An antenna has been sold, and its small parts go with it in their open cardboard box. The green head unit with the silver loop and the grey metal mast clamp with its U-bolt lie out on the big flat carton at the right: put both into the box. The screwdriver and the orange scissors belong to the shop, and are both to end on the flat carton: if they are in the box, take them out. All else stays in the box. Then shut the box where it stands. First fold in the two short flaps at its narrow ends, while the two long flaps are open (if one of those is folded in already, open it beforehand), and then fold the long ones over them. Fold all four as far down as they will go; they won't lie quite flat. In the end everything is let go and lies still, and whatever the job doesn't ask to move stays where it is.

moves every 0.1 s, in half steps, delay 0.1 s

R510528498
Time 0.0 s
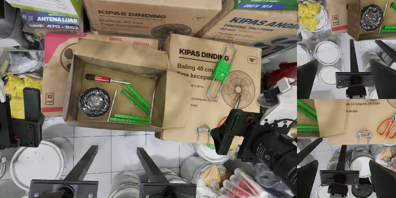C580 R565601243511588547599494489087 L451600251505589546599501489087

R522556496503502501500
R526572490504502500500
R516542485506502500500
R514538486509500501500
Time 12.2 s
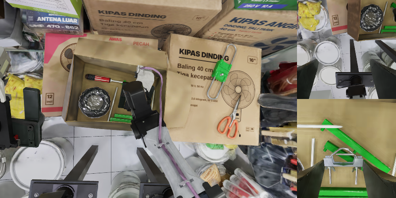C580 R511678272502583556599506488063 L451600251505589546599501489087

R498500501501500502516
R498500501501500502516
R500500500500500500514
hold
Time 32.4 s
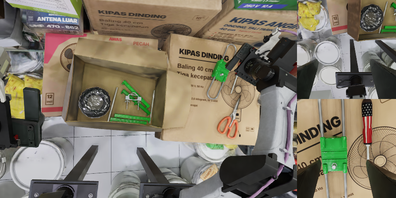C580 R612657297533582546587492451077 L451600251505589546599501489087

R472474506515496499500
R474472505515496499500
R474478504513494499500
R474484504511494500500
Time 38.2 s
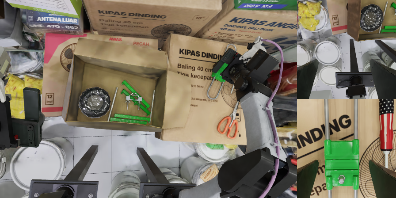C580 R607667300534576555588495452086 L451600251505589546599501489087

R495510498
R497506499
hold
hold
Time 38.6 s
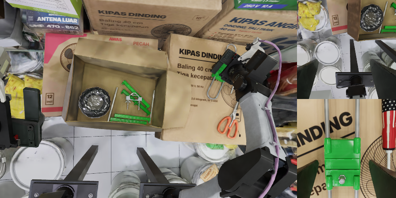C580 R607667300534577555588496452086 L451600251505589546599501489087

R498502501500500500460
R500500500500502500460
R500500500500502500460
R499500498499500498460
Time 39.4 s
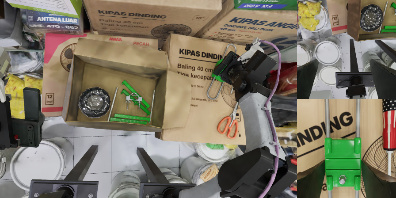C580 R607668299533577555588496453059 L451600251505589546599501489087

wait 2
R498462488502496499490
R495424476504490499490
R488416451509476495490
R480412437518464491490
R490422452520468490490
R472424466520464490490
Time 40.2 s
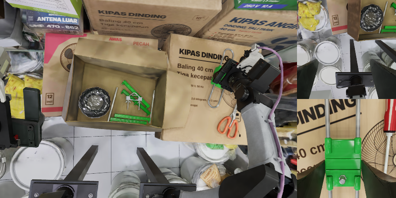C580 R603662289527576559593496464059 L451600251505589546599501489087

R449430472521458492490
R447436478518462495490
R440432489519462495490
R431432492519460495490
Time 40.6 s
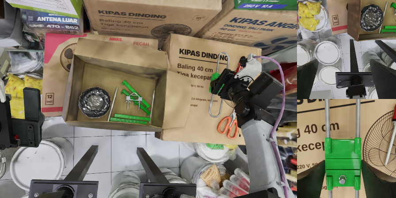C580 R594658283515573567598496482059 L451600251505589546599501489087

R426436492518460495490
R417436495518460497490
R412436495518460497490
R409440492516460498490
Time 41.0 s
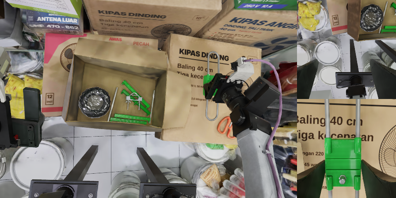C580 R581654281502570571600497501059 L451600251505589546599501489087

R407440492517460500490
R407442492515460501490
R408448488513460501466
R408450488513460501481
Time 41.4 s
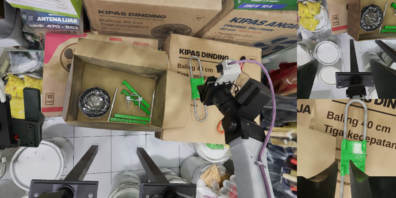C580 R568649280489567573598497518006 L451600251505589546599501489087

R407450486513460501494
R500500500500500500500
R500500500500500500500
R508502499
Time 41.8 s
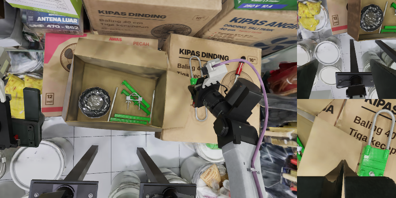C580 R560648279481566572596497528000 L451600251505589546599501489087

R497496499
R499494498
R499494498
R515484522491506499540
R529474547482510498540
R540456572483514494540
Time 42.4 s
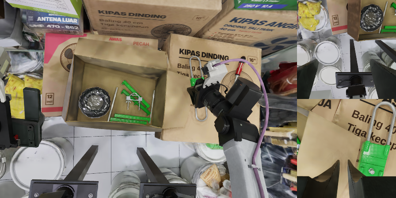C580 R561651279481573566596501527039 L451600251505589546599501489087

R535446570495512491537
R530454561499512492530
R524468553497512493513
R523478549495512493500
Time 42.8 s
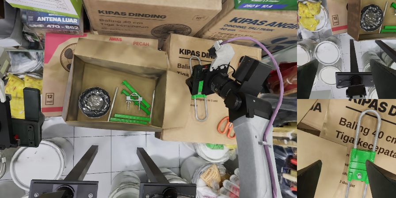C580 R566648288487579560598500522075 L451600251505589546599501489087

R521480543495510493500
R519476538498510494500
R515472535502508495500
R515472533502508495500
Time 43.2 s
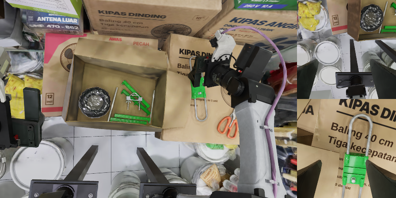C580 R569648292490581557598499519075 L451600251505589546599501489087

R512474532500508496500
R512476532500508496500
R511476528500506496500
R509476522503504497500
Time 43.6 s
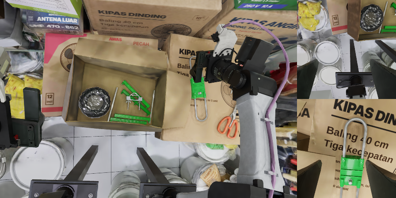C580 R570649294493583555599498516075 L451600251505589546599501489087

R505474519506504498500
R503474514506504498500
R501474515506502498500
R501474515506502498500
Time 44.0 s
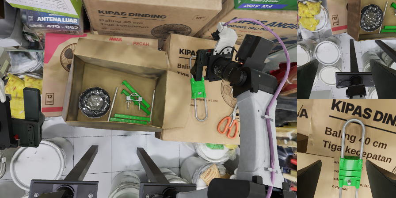C580 R571649295494584554599497516075 L451600251505589546599501489087

R501474515506502500500
R501474515506502500500
R501474515506502500500
R501474515506502500500
R501474515506502500500
R502478512506502498500
R500488506
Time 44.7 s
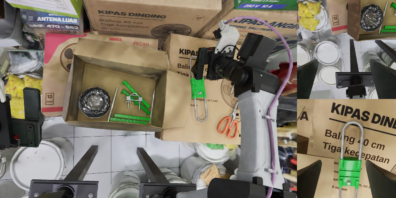C580 R571646296494582556599496515075 L451600251505589546599501489087

R499494503
R501496502
R501494502
R501496502
R501496502
R501496502
R501496502
R501496502
R501496502
R501494502
R505506507497502499500
R513532518487506499500
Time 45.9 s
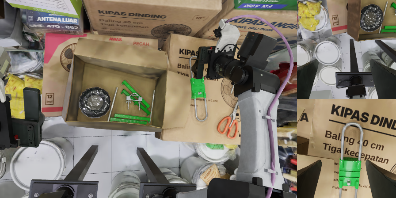C580 R571646297495582557599496515075 L451600251505589546599501489087

R519562527475508497500
R519574523473508497500
R512554510483506496500
R508518503494504496500
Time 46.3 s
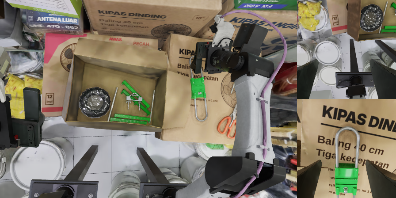C580 R573657300498589545599496512075 L451600251505589546599501489087

R505494502
R503492503
R502496499
hold
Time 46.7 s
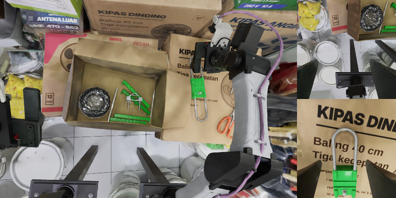C580 R574656301499589546599495511075 L451600251505589546599501489087

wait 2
R502510499
R501522502500502500500
R501536502
R498548494
R495556482493500503500
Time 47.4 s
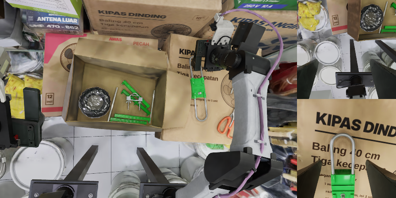C580 R575657303501587549599494510075 L451600251505589546599501489087

R495552482493500503500
R495548482491500504500
R494542485493500503500
R495544487493500503500
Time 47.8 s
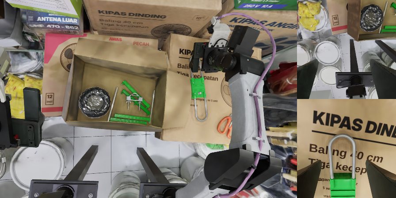C580 R575660303501587549599494510075 L451600251505589546599501489087

R494546483491500504500
R494546483491500504500
R494546483493500503500
R494542483493500503500
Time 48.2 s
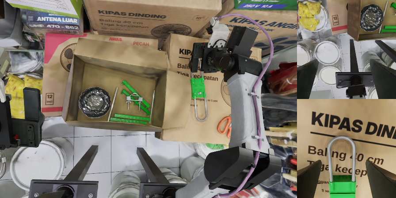C580 R575662303501587549599494510075 L451600251505589546599501489087

R493538481491500504500
R494532485493500503500
R494530485493500503500
R494530485493500503500
R496530484493500503500
R494530485493498503500
R494530485493498503500
R494530485493498503500
R494530485493498503500
R494530485493498503500
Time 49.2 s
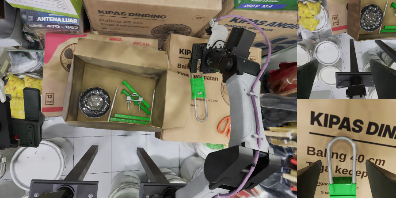C580 R574663303500587549599494509075 L451600251505589546599501489087

R495528487493498503500
R496520491
R498508494
R497502497
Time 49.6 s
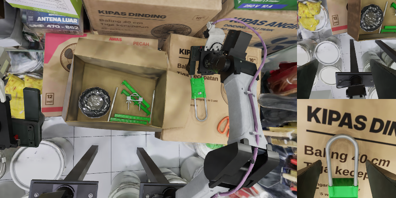C580 R574666301500589546599495510075 L451600251505589546599501489087

hold
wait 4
R499502498500500500460
R499500498500500500460
R500498500500500500460
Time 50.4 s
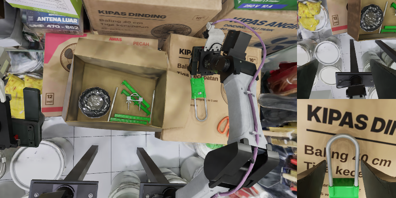C580 R574667301499589546599496510051 L451600251505589546599501489087

R500498500500500500460
R500498500502500499460
R501498502502500499460
hold
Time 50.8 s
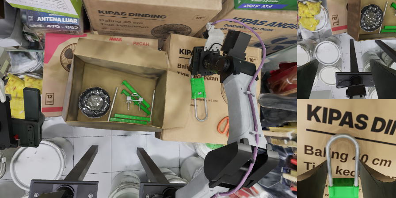C580 R574667301499589546599496510051 L451600251505589546599501489087

R500496500
R500496500
R500496500
R500496500
R500494500
R500494500
R500494500
R500494500
R500494500
R500494500
R500494500
R500494500
R504468500
R508442499
R508418499502496499490
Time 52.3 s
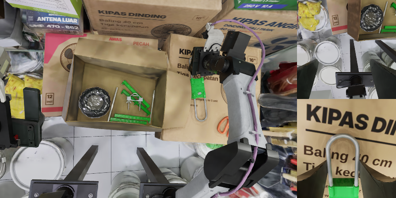C580 R573667299499591542599497510051 L451600251505589546599501489087

R508398505507492497490
R507384512516488496490
R501382508518484495490
R502400512518488497490
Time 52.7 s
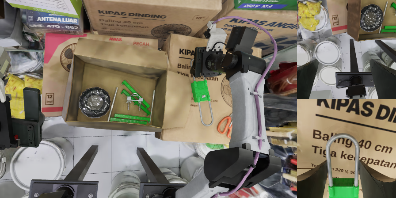C580 R572659295495593537599499515051 L451600251505589546599501489087

R507416519520492497490
R510432520518496497490
R509442514516498496490
R510444515516500496490
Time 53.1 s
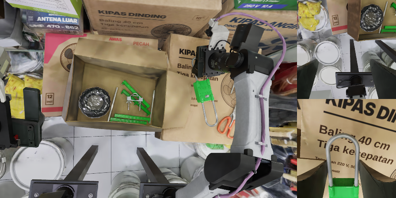C580 R571655296494592539598498519051 L451600251505589546599501489087

R510444515516500496490
R510444515516500496490
R510444515516500496490
R510444515516500496490
R510444515516500496490
R508448516514500497490
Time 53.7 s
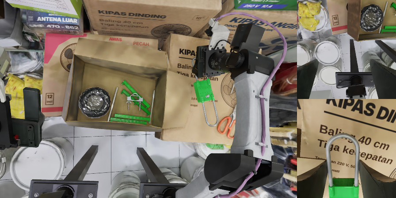C580 R572653297494591541598497519051 L451600251505589546599501489087

R506464511510500498490
R503486503
R503502497
R504506499
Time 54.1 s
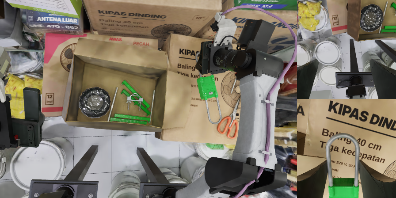C580 R572647298495589546598495520051 L451600251505589546599501489087

R503506497
R503506497
R503506497
R503506497
R503506497
R503506497
R503506497
R503506497
R473500491498494501490
R445494485501486502490
R421490479501478502490
R430492486501480502490
R424496486501480504490
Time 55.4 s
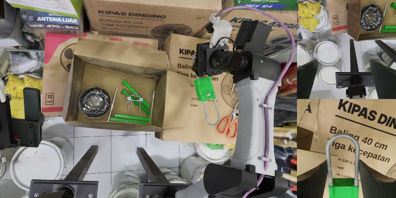C580 R564644296491588547596495527051 L451600251505589546599501489087

R423502482499478503490
R414502475497476503490
R431502481499480503490
R430500479499480503490
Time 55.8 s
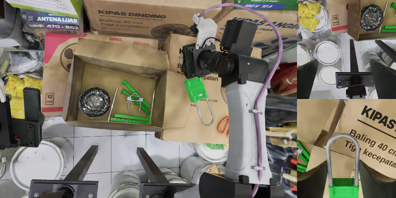C580 R551642294484587547592496538051 L451600251505589546599501489087

R426502479499480503490
R414500477499476503490
R431502481499480503490
R431502481499480503490
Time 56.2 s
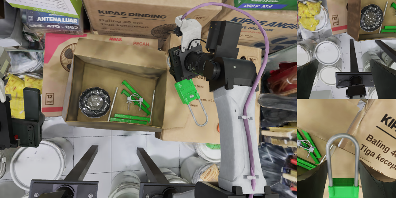C580 R539640292478586546588496548051 L451600251505589546599501489087

R428502478499480503490
R417502474499478503490
R432504479499482503490
R432502479499480503490
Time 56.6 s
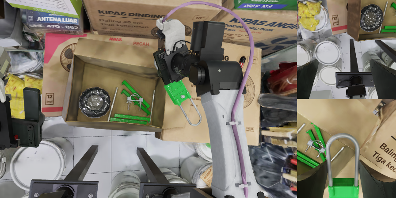C580 R529638289473585545583497556051 L451600251505589546599501489087

R428502478498480501490
R416500476498476501490
R432500479498480501490
R435496480499480503490
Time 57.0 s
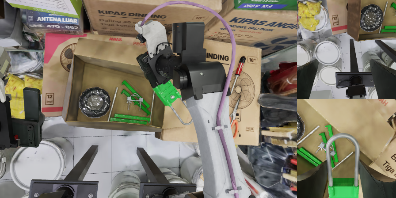C580 R517637286468585542576497565051 L451600251505589546599501489087

R429490482501480502490
R418484482503478503490
R431484488503482503490
R431484488503480503490
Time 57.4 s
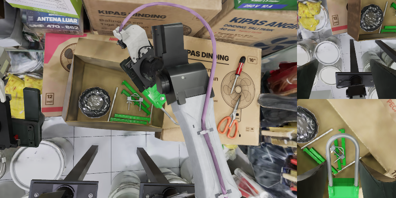C580 R506636283462584538568498573051 L451600251505589546599501489087

R427484487503480503490
R416484487503476503490
R431496488501480502490
R429508488498480501490
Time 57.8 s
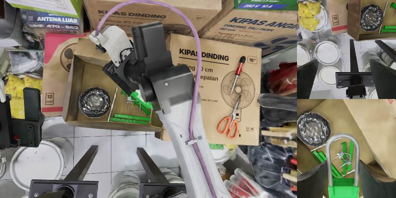C580 R495630280456582538560495580051 L451600251505589546599501489087

R425520488497480499490
R410522489497476499490
R430530490495482498490
R441556492495484498490
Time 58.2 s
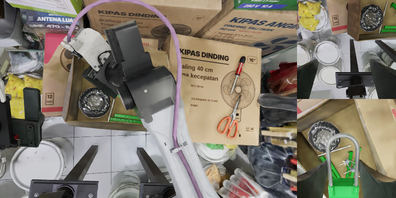C580 R484628277452580535552494585051 L451600251505589546599501489087

R447578495495484498490
R446596493492484497490
R461624483487486494490
R475640486485490493490
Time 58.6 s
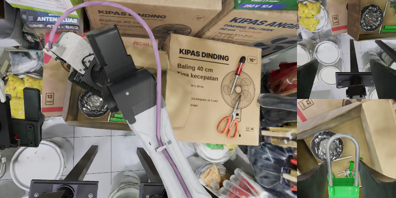C580 R476635278447578535546491588051 L451600251505589546599501489087

R492646486484494491490
R497612486486496492490
R496608484486490492490
R494604485489486493490
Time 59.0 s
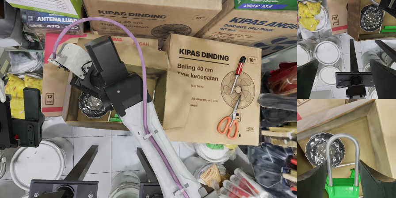C580 R476645278448578533544492589051 L451600251505589546599501489087

R494608485489484493490
R499604481488486492490
R499594481488486492490
R498584484491484493490
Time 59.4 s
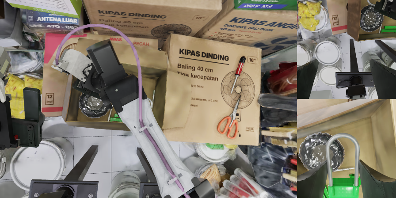C580 R476653278446579530539491592051 L451600251505589546599501489087

R498582484491484493490
R499580481489486493490
R499578481489488493490
R499576481489488493490
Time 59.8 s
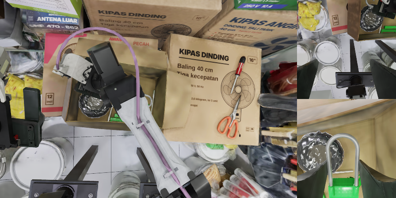C580 R475657277445579528532490594051 L451600251505589546599501489087

R499576481489488493490
R501576480489490493490
R501570480489492493490
R501564480487494494490
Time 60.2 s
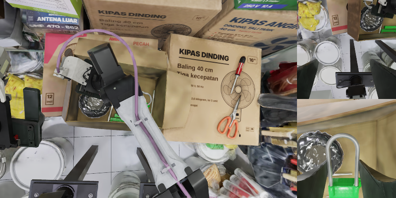C580 R475660277444579526528489595051 L451600251505589546599501489087

R502560482487496494490
R502558482487498494490
R502556482487498494490
R502556482487498494490
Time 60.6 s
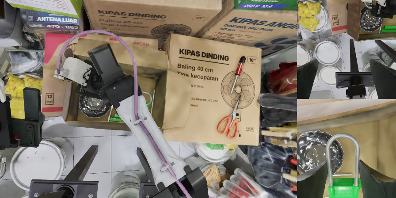C580 R474660277444579525527489596051 L451600251505589546599501489087

R502556482487498494490
R500556483487498494490
R500556483487498494490
R503548484490500495490
R501536487492500497490
R501532487492500497490
